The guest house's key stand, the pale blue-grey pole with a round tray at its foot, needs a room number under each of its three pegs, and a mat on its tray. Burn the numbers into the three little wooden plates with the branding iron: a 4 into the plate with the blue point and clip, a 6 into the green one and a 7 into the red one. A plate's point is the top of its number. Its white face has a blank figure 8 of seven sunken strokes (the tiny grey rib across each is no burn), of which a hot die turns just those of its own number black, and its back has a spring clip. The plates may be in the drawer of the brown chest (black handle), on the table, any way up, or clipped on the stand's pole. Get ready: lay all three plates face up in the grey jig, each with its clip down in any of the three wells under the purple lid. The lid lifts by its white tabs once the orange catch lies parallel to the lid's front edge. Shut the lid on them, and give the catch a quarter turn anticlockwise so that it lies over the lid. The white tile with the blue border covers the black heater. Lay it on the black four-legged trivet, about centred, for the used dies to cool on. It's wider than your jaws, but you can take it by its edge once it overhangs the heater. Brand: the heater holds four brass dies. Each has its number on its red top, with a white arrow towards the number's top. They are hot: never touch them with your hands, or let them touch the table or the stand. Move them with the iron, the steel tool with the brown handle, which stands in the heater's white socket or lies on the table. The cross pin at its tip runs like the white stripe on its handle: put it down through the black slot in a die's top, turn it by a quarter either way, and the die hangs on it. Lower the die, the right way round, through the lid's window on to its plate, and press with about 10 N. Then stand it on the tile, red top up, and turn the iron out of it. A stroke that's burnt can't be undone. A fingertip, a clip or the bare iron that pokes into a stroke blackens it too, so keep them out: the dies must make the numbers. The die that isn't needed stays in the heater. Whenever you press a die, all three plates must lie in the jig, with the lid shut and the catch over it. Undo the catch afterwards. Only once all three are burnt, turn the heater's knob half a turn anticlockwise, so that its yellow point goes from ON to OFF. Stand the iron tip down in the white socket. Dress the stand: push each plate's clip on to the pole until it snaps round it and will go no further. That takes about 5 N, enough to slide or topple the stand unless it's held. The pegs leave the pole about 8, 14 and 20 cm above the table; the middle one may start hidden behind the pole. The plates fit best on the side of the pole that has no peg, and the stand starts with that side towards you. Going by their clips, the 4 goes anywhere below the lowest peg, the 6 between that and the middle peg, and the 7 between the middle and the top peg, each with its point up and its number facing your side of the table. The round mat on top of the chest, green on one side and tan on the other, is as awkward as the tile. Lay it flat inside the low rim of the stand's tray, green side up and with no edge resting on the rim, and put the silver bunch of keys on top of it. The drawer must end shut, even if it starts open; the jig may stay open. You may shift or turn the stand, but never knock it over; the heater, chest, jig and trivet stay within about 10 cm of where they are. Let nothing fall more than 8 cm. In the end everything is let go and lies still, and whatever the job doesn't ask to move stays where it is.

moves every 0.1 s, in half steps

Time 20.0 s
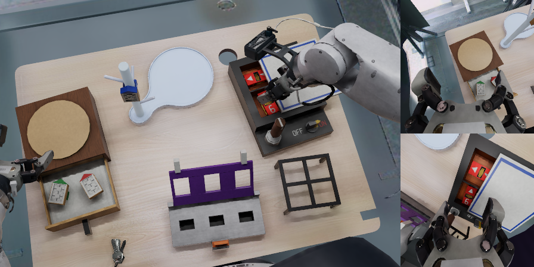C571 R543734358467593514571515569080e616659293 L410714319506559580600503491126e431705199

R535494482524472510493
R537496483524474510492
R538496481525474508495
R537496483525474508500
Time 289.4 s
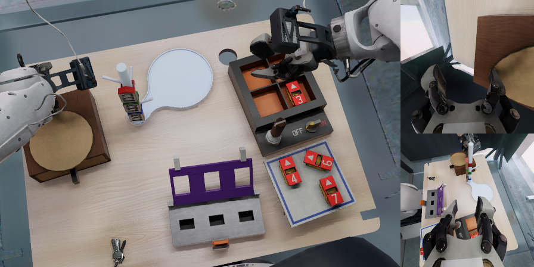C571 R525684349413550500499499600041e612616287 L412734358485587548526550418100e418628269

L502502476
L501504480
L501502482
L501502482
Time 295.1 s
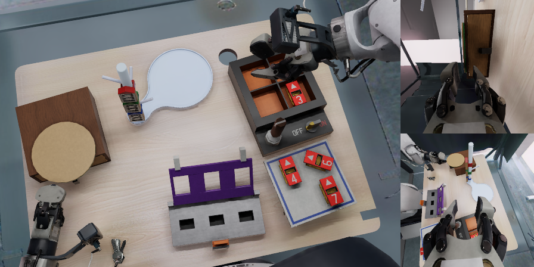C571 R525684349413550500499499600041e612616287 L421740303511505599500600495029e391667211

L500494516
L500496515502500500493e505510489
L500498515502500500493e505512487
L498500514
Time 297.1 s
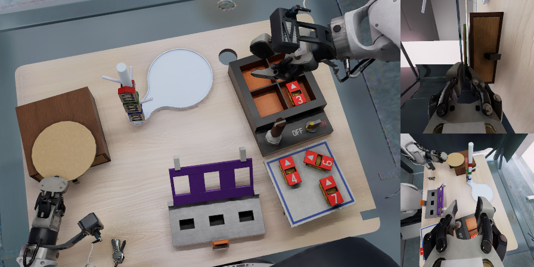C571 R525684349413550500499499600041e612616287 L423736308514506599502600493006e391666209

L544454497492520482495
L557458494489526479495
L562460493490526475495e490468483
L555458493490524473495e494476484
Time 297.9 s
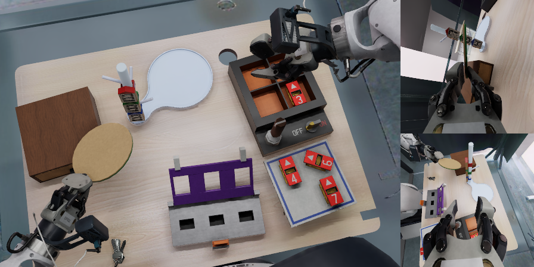C571 R525684349413550500499499600041e612616287 L443724305547510588535589471006e388657206

L524472512492512467495
L521474516490512466495
L521476514490512466495
L519474515490512466495
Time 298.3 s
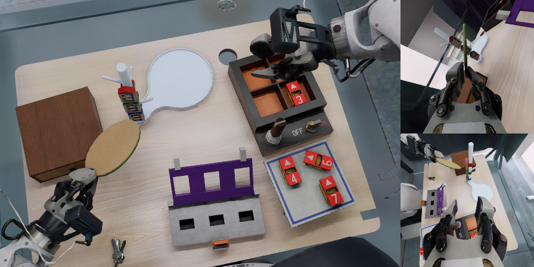C571 R525684349413550500499499600041e612616287 L448720307557504582553574459006e388659208

L521476514488512468495
L521474516489512468495
L521474514489512468495
L521474514488512468495
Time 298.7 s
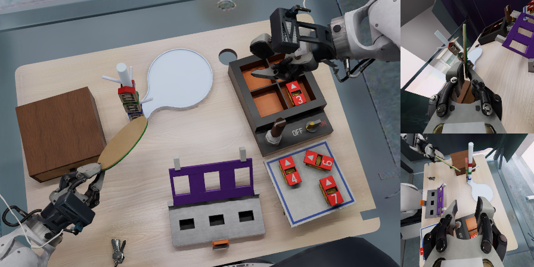C571 R525684349413550500499499600041e612616287 L452717308563499577564557449006e389661210

L521474514488514468495
L521474514488514468495
L521474516488514468495
L521474514488514468495
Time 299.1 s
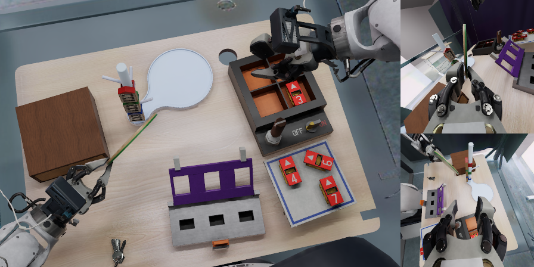C571 R525684349413550500499499600041e612616287 L457712310571490570569531435006e390664213

L521474514487514470495
L521476514487514470495
L519476515485512471495
L519480513482512473495e504504526
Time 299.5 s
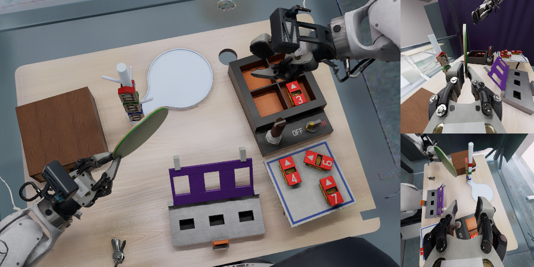C571 R525684349413550500499499600041e612616287 L461708312574483565567507426006e391667216

L521482514479508476495e501498521
L524488512474506479495
L524492510470502482495
L524494510469500484495
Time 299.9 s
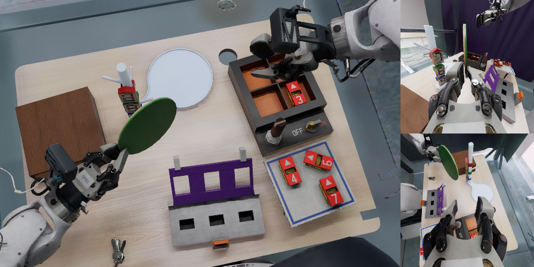C571 R525684349413550500499499600041e612616287 L464707315573485566565485425006e392667219

L525494508467498483495
L524494510467496483495
L525492508469494484495
L525492508469492484495
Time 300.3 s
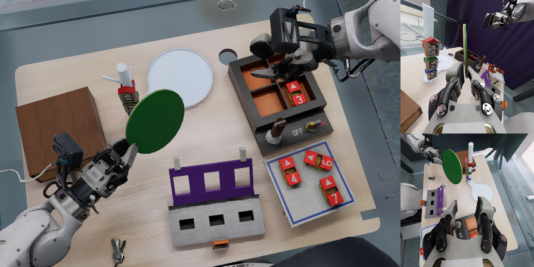C571 R525684349413550500499499600041e612616287 L469708318569493572564459435006e391666218

L525492508470492482495
L524492510470492480495
L524492512472490480495
L526490511474490479495
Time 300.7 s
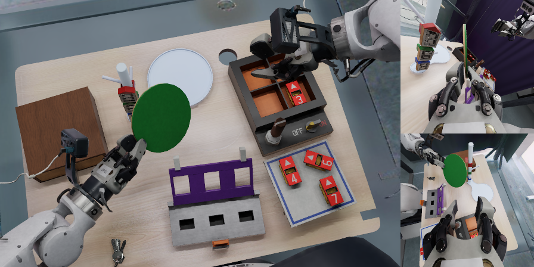C571 R525684349413550500499499600041e612616287 L473708320562503578560434455006e391666219

L526490511474490479495e502498515
L524492510474488479495e502500515
L527492509475486477495
L529494507475486477495
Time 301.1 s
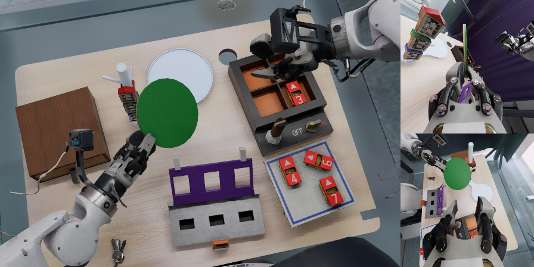C571 R525684349413550500499499600041e612616287 L477708323554510583552418476006e392667221

L527492509477486476495
L526490511480484474495
L526492511480482474495
L527492509480484474495
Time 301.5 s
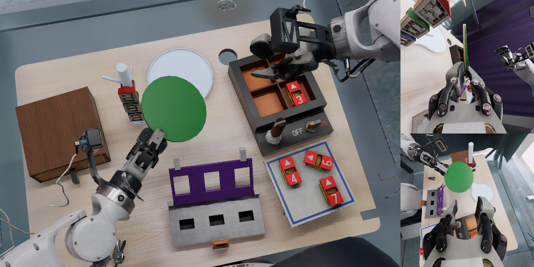C571 R525684349413550500499499600041e612616287 L481708325545516588538408497006e395672224

L525492508482484475495
L524492510484480473495
L526494511485480471495
L527496509485482471495
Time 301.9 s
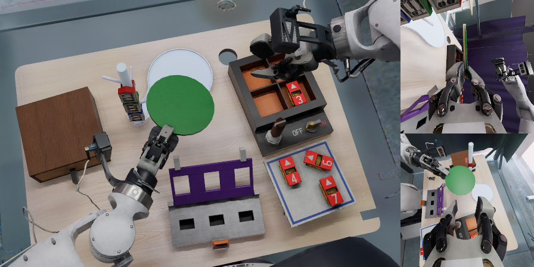C571 R525684349413550500499499600041e612616287 L485708327537519591521403512006e399677226

L524494510487480472495e528532521
L524494510488480472495e532532521
L525498515488480474495
L521504524487478478495
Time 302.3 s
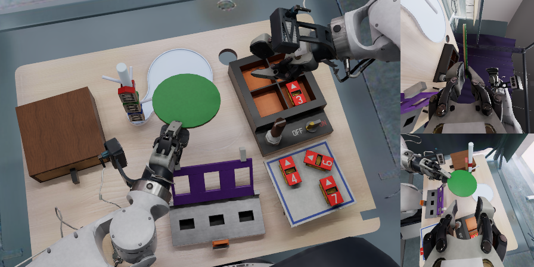C571 R525684349413550500499499600041e612616287 L489708329527522594499403523006e405685230

L517514539485476486495
L514524551484474492495
L509528560484474498495
L508528566485476502495
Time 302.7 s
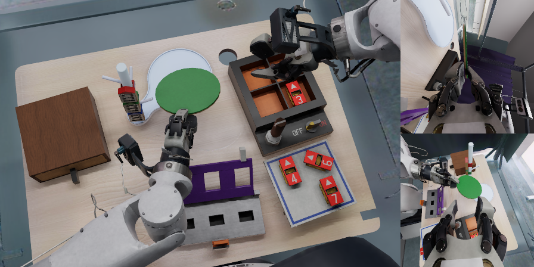C571 R525684349413550500499499600041e612616287 L492715340509535593487407535006e419693238

L505520555489482503495
L503522554488482505495
L501528562485478509495
L504524559488480507495
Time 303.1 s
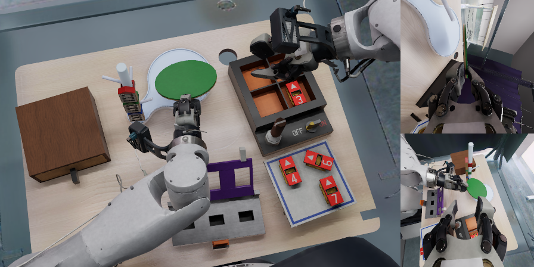C571 R525684349413550500499499600041e612616287 L492721349496543590486410542006e431695246

L504524559492478506495
L502528558492476508495
L503526554492480508495e570480549
L499512535495488505495e539482533
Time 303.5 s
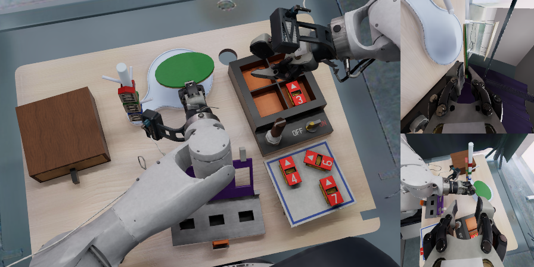C571 R525684349413550500499499600041e612616287 L493728361479549585483413546006e447693256

L496510526497490505495
L498514524497490505495
L500514525497490503495
L498510522499492504495
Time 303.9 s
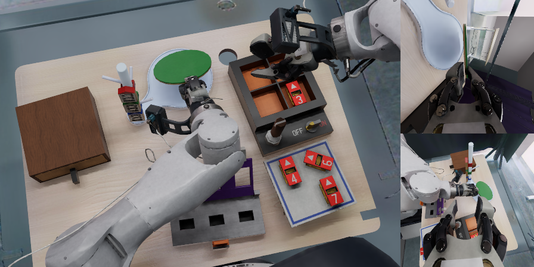C571 R525684349413550500499499600041e612616287 L493731365472551582483414548006e453691259

L499506518500494502495
L499502512
L498502508
L495506505
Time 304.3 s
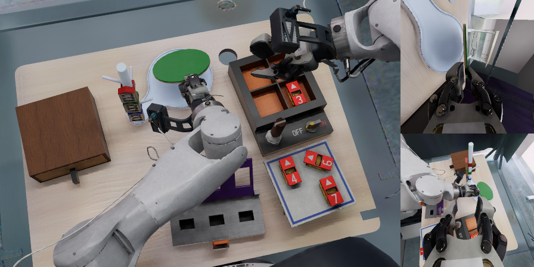C571 R525684349413550500499499600041e612616287 L493733366470551581482414548006e456690260

L495508503
L495510503500498502495
L498508501
hold
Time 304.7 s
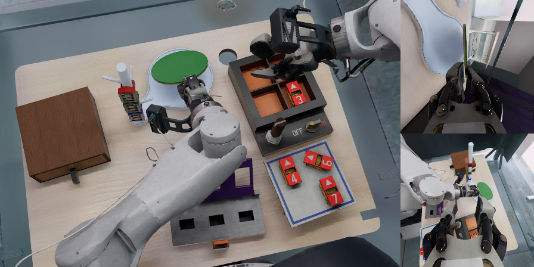C571 R525684349413550500499499600041e612616287 L492735367469551580482414548006e457690260

L501496502
L500496502
L501496502
L501496502
L501496502
L501496502
L501496502
L500496500
hold
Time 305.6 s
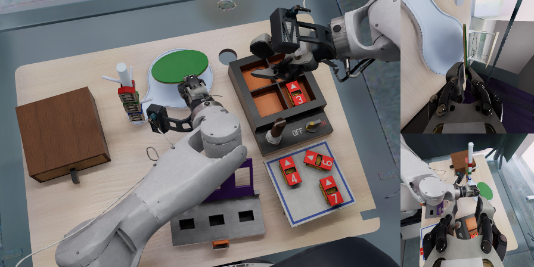C571 R525684349413550500499499600041e612616287 L492735367469551580482414548006e457690261

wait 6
L500502500
L498504500
L496510499
L494514499
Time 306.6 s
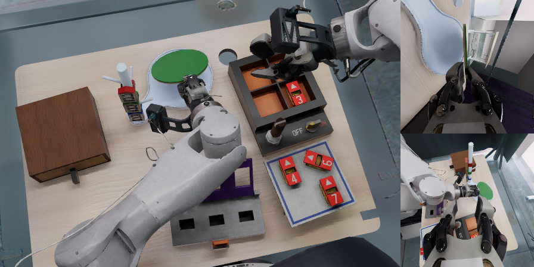C571 R525684349413550500499499600041e612616287 L492735367469550581482414547006e457690260

L494516499
L494514499
L499512498498500500514
L499512496
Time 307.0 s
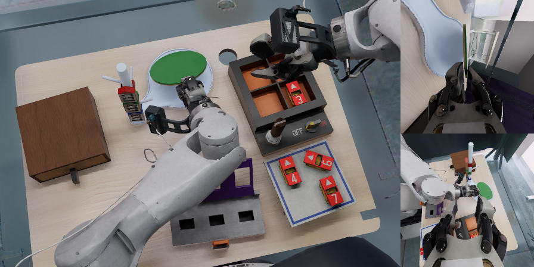C571 R525684349413550500499499600041e612616287 L491737367469551580482414547012e457691260

L501516494495500497510
L504520493493500496500
L502522492493500496500
L502522492493500496500
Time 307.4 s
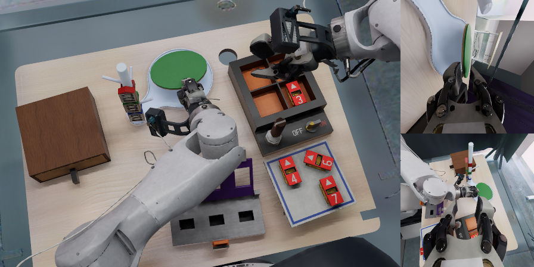C571 R525684349413550500499499600041e612616287 L491740366470554579481416551018e457691260

L502522492493500496508
L503522495492500498508
L503522495492500498505
L503520495493500496500
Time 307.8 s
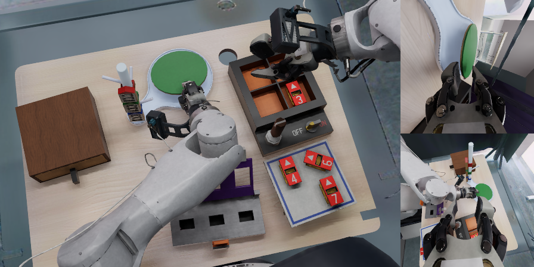C571 R525684349413550500499499600041e612616287 L491744365471558576480419555025e458691260

L501520496495500497500
L501522496495500497500
L501524494493498496500
L501522494493498496500e502492507
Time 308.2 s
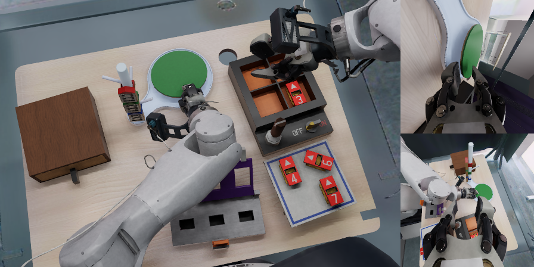C571 R525684349413550500499499600041e612616287 L491747364472561574479421557025e458691260

L504518493e499494506
L503508495
L502506490
L503504486
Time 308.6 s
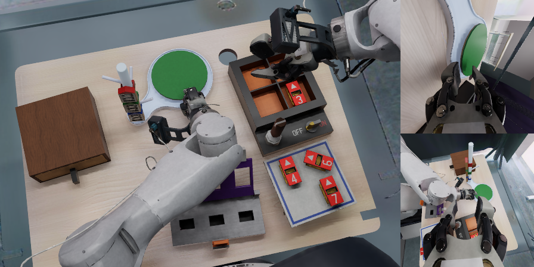C571 R525684349413550500499499600041e612616287 L492749362472563573478422559025e458691260

L505504487
L505502487
L504504484
L502504490
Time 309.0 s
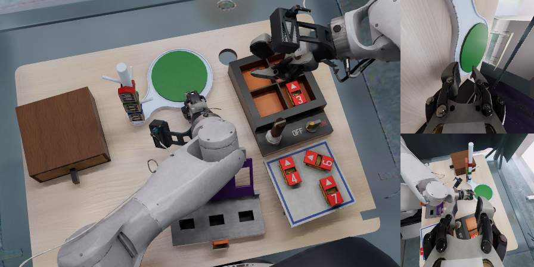C571 R525684349413550500499499600041e612616287 L493749360472563573478422559025e457692259

L501504494
hold
L500504498
L500504498
L500504498
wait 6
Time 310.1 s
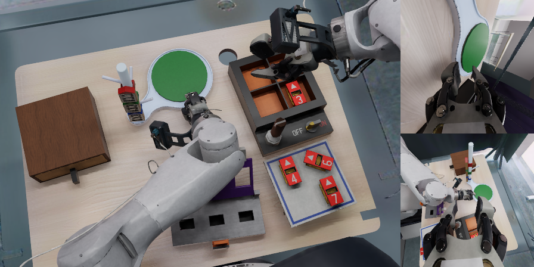C571 R525684349413550500499499600041e612616287 L493749360472563573478422559025e457692259

hold
L502484492
L505468487498502501500
L495456478496512507500
L480452474496522516500
